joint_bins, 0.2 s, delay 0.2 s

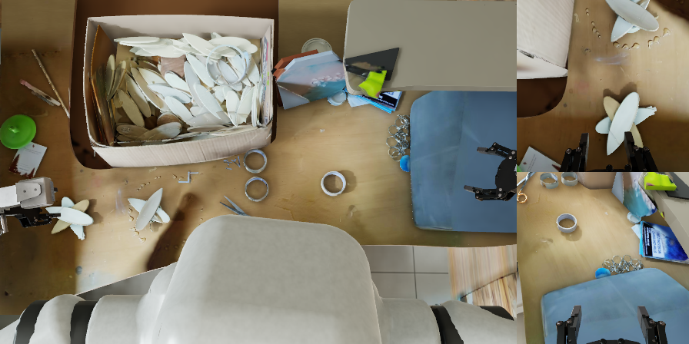R joints 51 112 -84 -101 44 -26 51, 284 -408 151, 36 61 -71, 93 -33 18, 69. L joints 72 58 -55 -110 -7 -7 -68, 226 427 72, 19 -39 -90, -98 -18 -13, 44. Camera 52 6 1021, 25 0 -97, 1 -100 0

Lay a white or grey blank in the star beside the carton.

128 128 128 128 128 128 128 255 130 135 129 127 134 126 126 159
